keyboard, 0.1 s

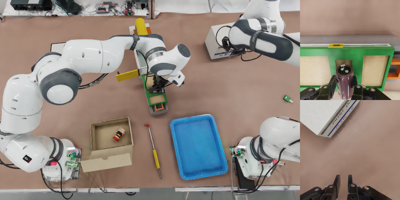R 406 799 557, 0 100 0, 79 0 -61, 15. L 14 938 422, -33 94 -7, 22 0 -97, 29. Camera 1053, -1 94 35, 100 1 0

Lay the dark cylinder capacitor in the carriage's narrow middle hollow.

R> x1 L> z14
